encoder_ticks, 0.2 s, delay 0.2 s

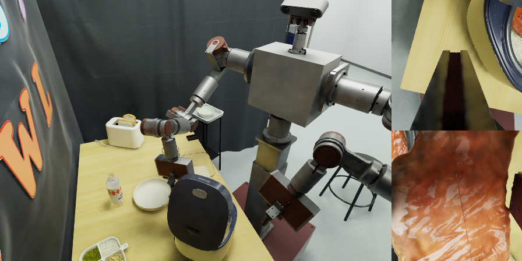R joints 146 -93 -107 -64 25 116 2, 520 -141 228, -2 17 -98, 36 -92 -17, 62. L joints -145 -57 162 -121 -53 86 -76, 479 238 354, 23 -25 -94, -10 -97 24, 0. Torso joints 140. Base. Camera 950 411 1010, -57 -60 -56, -72 69 0
3711,988,831,1323,2333,3366,2076,62,394,1394,3889,667,1445,3025,1180,0,140,0,0,2048

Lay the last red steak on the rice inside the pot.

3706,969,830,1321,2320,3362,2052,60,394,1394,3889,667,1445,3025,1180,0,140,0,0,2049
